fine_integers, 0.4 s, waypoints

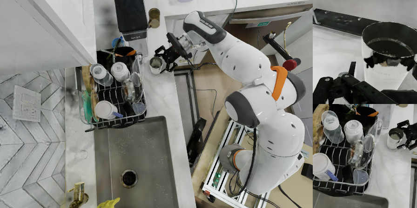R 639 -237 284, 45 80 -41, 87 -49 0, 87. Camera 459 101 1070, 10 -19 -98, -89 -47 0
63852,-23667,28401,-19440,-11373,-12627,8748

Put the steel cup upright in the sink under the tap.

63903,-23496,28368,-19425,-11398,-12575,8820
